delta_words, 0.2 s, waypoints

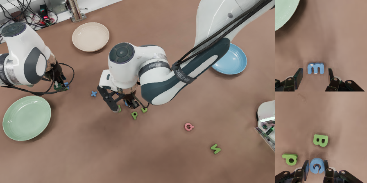R -39 729 289, 0 100 0, -59 0 80, 31. L -337 729 381, 0 100 0, -30 0 95, 51. Camera 759, 0 91 42, 100 -1 0

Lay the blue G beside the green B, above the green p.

R left 2 down 7 near 2 tipaway 0 close 31 L left 1 down 7 away 1 tipaway 0 open 1
